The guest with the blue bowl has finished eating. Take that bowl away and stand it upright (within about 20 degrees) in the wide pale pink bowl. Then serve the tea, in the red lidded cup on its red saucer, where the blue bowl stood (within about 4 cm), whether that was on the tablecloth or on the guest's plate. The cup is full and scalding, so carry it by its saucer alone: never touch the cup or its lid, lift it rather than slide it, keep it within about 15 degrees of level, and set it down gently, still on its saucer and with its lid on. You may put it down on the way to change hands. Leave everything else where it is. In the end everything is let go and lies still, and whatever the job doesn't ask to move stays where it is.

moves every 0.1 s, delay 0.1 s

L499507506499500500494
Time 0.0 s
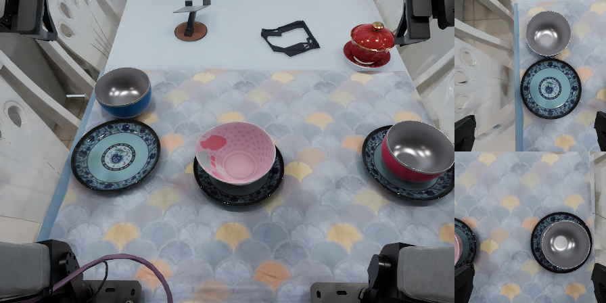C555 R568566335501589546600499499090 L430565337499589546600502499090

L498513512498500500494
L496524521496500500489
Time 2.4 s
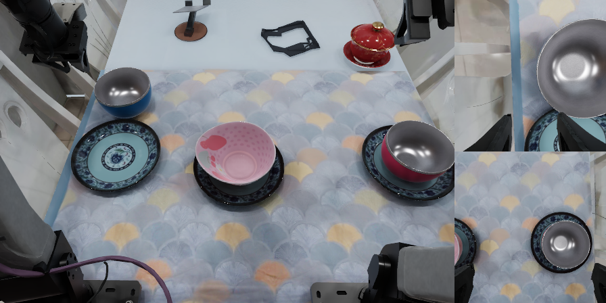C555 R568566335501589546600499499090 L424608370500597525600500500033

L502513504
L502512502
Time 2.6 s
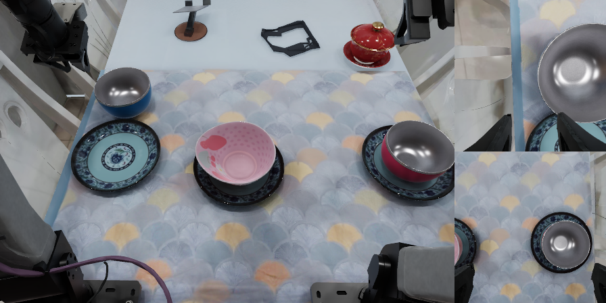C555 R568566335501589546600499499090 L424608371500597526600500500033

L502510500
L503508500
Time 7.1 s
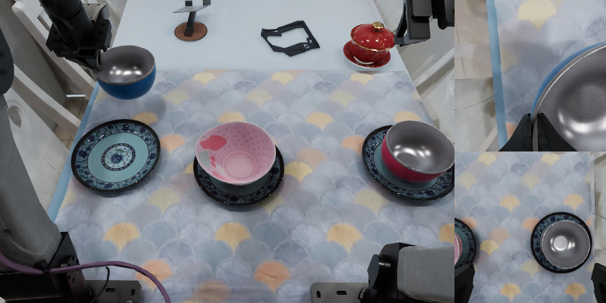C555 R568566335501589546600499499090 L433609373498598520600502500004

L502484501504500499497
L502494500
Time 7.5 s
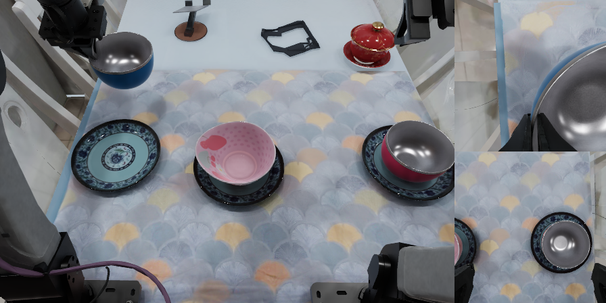C555 R568566335501589546600499499090 L433603374498597525600502500004

L501505500
L500504500
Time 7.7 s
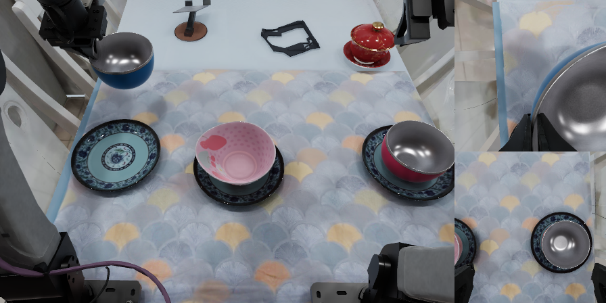C555 R568566335501589546600499499090 L433603373499597525600501500004

L500505500
L500504500
L500504501
L500504501
L500504500
L500504500
L508503496499501500497
L515503491499503500497
L526502484499505500497
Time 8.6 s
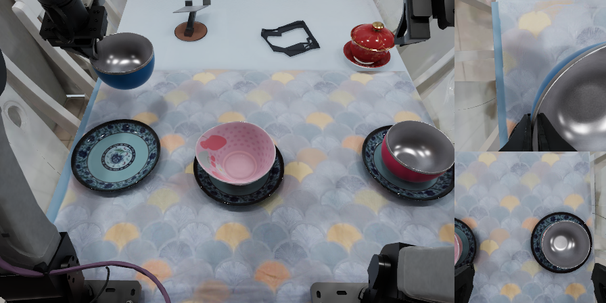C555 R568566335501589546600499499090 L434603373499597524600501500004

L534499478500506500497
L537490477503507500497
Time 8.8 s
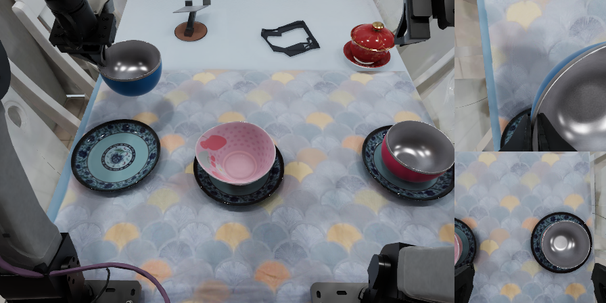C555 R568566335501589546600499499090 L439606370500598520600500496004

L536483479506506500497
L534482480506506500497
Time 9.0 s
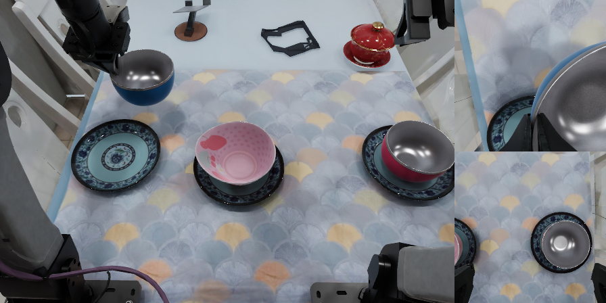C555 R568566335501589546600499499090 L445606366502598519600500491004

L533486479505505500497
L532490478504505500497
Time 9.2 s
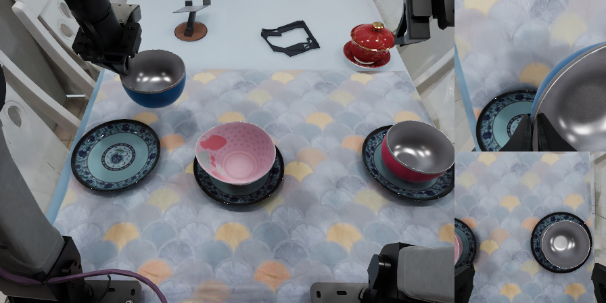C555 R568566335501589546600499499090 L452604363503598521599500487004

L532492478503505501497
L532491478504505501497
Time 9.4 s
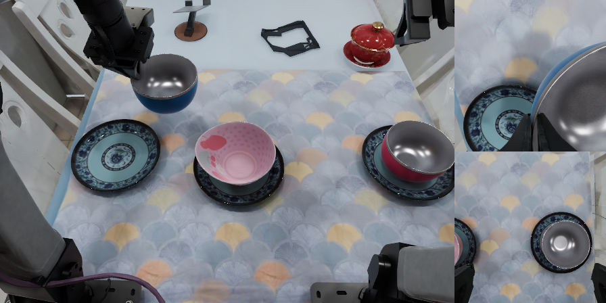C555 R568566335501589546600499499090 L458604359504598520599499483004

L532490479504505501497
L531490477504505501497
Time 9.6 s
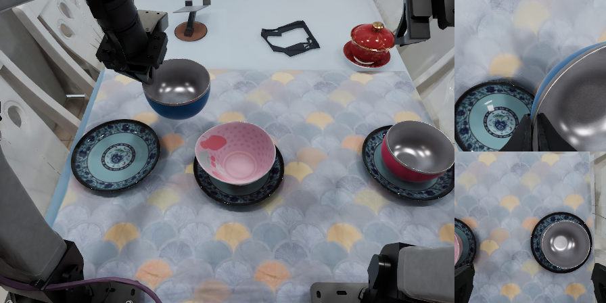C555 R568566335501589546600499499090 L464604356505598520598499479004

L530490478504504501497
L529491477503504501497
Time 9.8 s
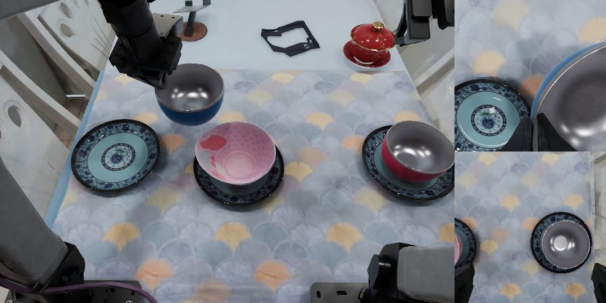C555 R568566335501589546600499499090 L471603353507598521597499474004

L529491477503504501497
L529492477503504501497
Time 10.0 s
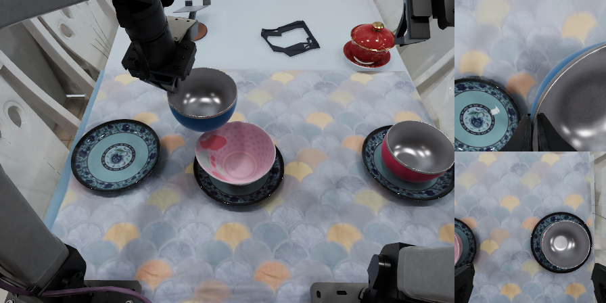C555 R568566335501589546600499499090 L477603349508597521595499470004

L528493475502504501497
L526499476502504501497
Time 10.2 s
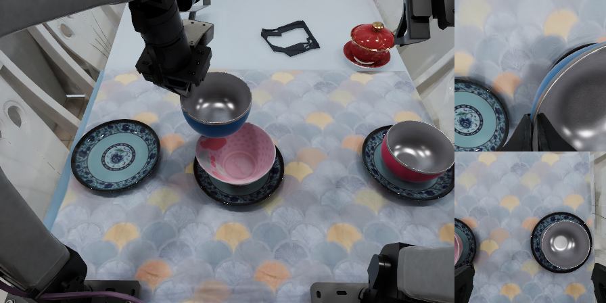C555 R568566335501589546600499499090 L483602346509597521594499466004

L524505477502503501497
L515518483502501501497
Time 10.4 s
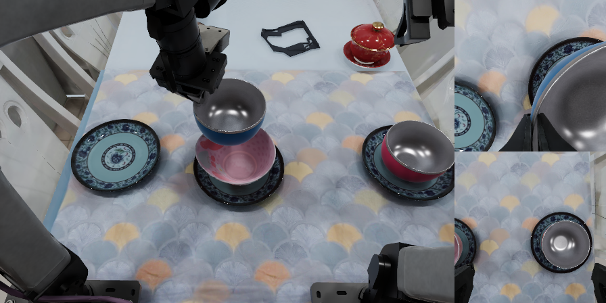C555 R568566335501589546600499499090 L488603342509598520593499463004

L509524492504500501497
L502519500505498500497
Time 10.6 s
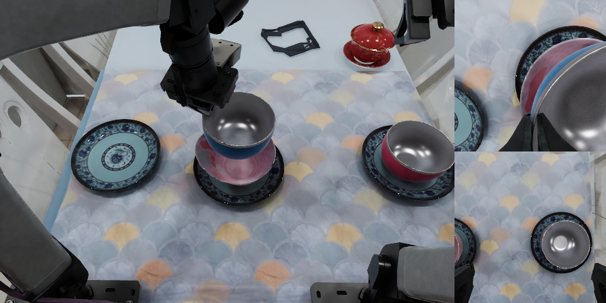C555 R568566335501589546600499499090 L492608337509598517592499460004

L501516505506498500497
L501514507506499499497
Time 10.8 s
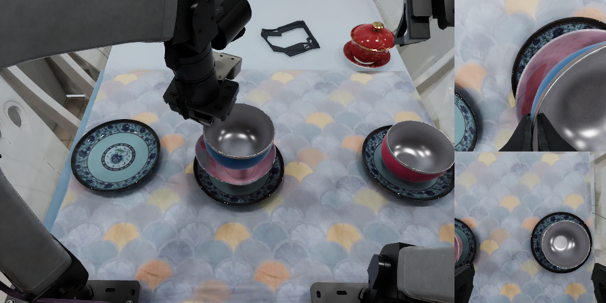C555 R568566335501589546600499499090 L491611337508598518592499461004

L500515506505499499497
L499515504504499500497
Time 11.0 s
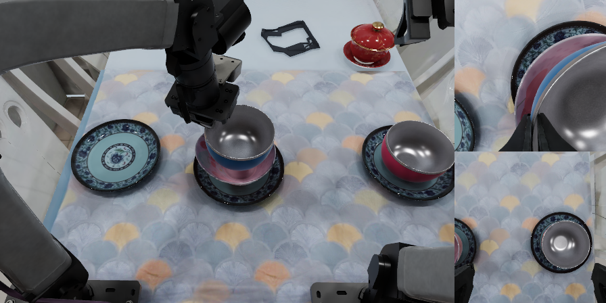C555 R568566335501589546600499499090 L492613337509598519592499462004

L500512504504499500497
L500512504503499500497
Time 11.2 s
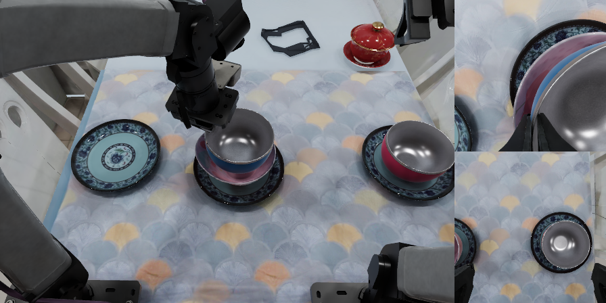C555 R568566335501589546600499499090 L492615337509598520592499462004

L499512504503500501497
L499513503
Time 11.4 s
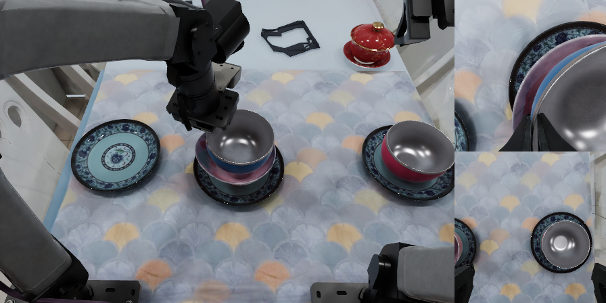C555 R568566335501589546600499499090 L492616338510597521592499462004

L498513502
L498511502
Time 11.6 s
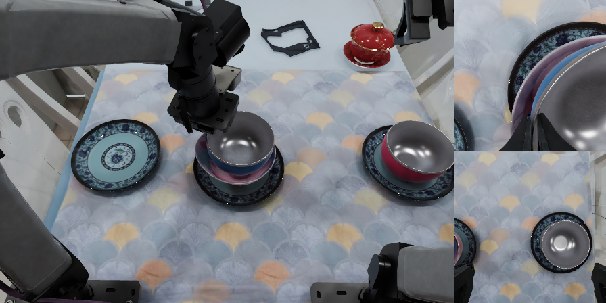C555 R568566335501589546600499499090 L492618338510597521592499462004

L498508502
L498505502
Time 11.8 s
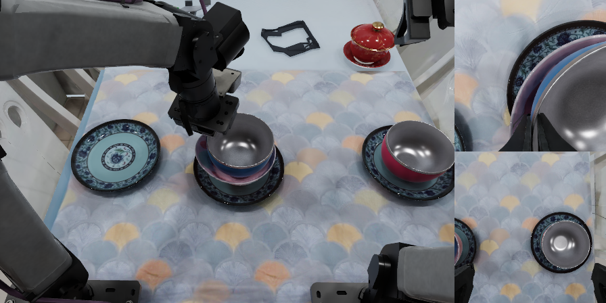C555 R568566335501589546600499499090 L492619338510597521592499462004

L497504501
L497505500
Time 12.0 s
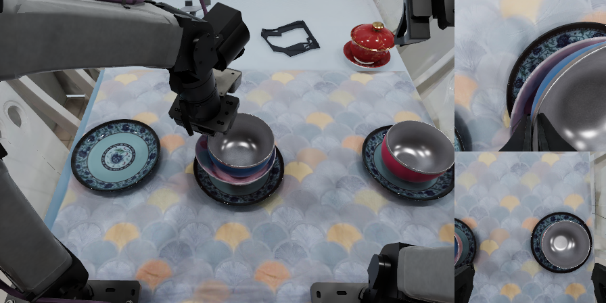C555 R568566335501589546600499499090 L492619338510597521592499462004

L497504500
L497503501
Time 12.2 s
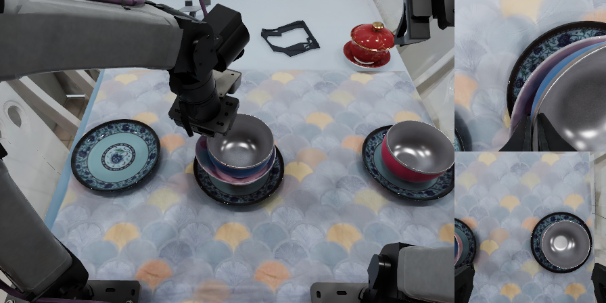C555 R568566335501589546600499499090 L492620338510597521592499462004

L499501501
hold
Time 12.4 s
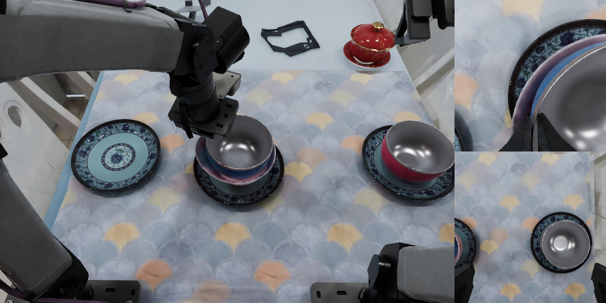C555 R568566335501589546600499499090 L492620338509597522592500462004

hold
hold
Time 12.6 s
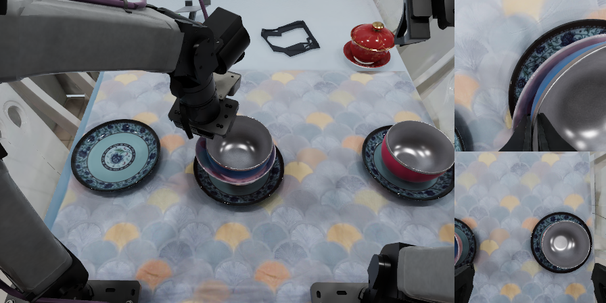C555 R568566335501589546600499499090 L492621338509597522592500462004

hold
R502506506501496496495 L499499501500500500514
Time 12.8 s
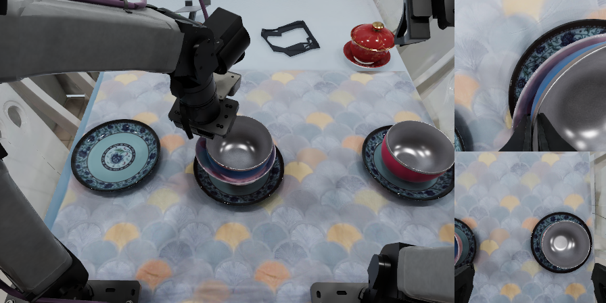C555 R568566335501589546600499499090 L492621338509597522592501462004

R504512512501492492495 L500499501500500500512
R507520520502487487489 L500499501500500500509
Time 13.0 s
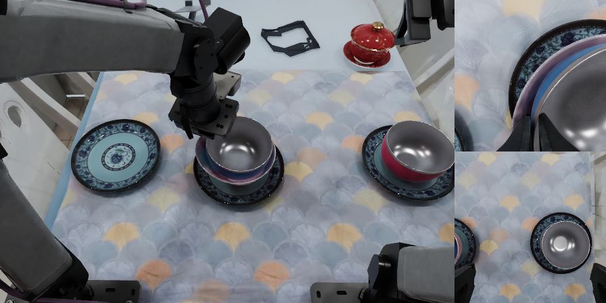C555 R568568335501589546600498500087 L492621338509597523592501462010

R509522527504483483491
R509524533506480481487 L498490498
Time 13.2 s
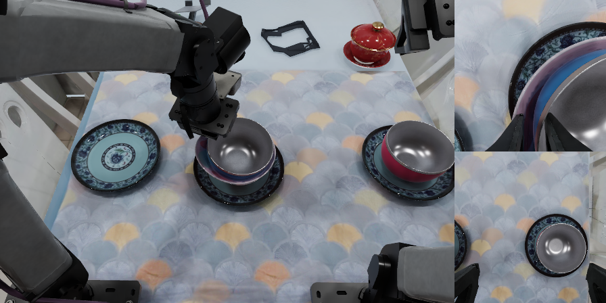C555 R569571337504589545600493505080 L492621339509597523592500462015

R510523536507478479491 L497481497
R510522538507477479488 L496467495
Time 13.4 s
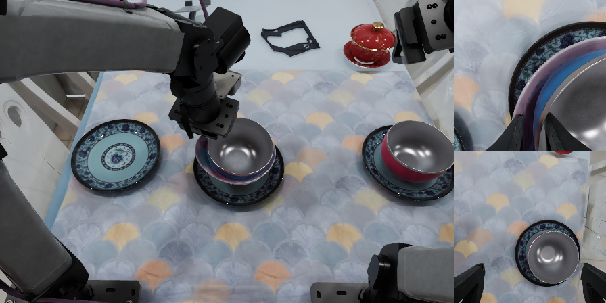C555 R570577340506588546598485515072 L492620338509597523592501462015

R510521540508477478492 L496454495
R510520540508477478488 L490448495501497499500
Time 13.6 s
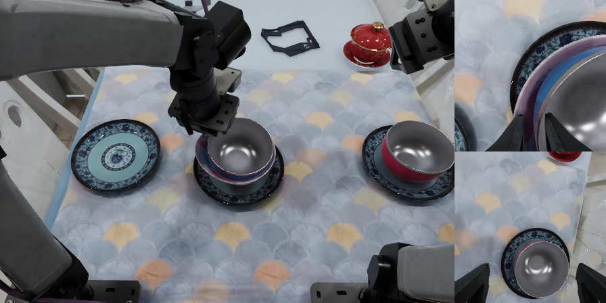C555 R572581345509587549594476525064 L492617338509597522592501462015

R510521539508477478492 L484449495500496500500
R510519540508477478488 L474457497498493501500
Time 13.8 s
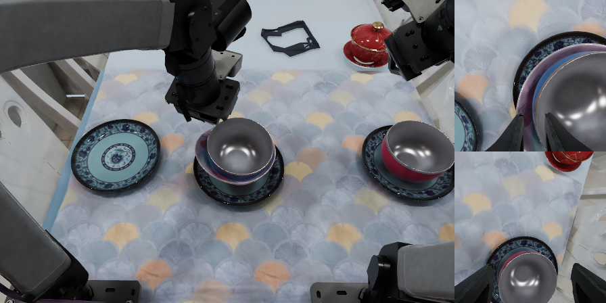C555 R573586349512585551588467534057 L492609339510596525592500462015

R509519540508477478491 L466463501497490502500
R509519540508477478487 L461468505497487502500
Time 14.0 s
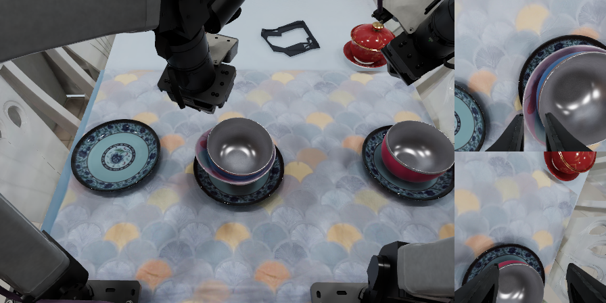C555 R575591354514583554581459542049 L489602340510596525594500465015

R508519539508477478492 L460469505497487502500
R508519539508477477489 L461468506498487501500
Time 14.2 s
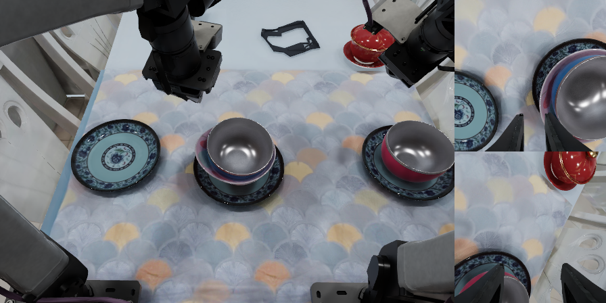C555 R576595358516581557571451550041 L484598342507597525596500471015

R509519539508477477493 L461467506498487500500
R509518540509477478500 L462468506498487500500
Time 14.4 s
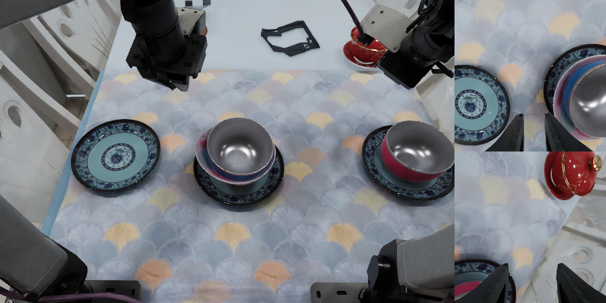C555 R577600363517578560560444556035 L478594344505597525597501478015

R509518540509477478500 L463469506498487500500
R509518539508478479480 L464471505497487501500
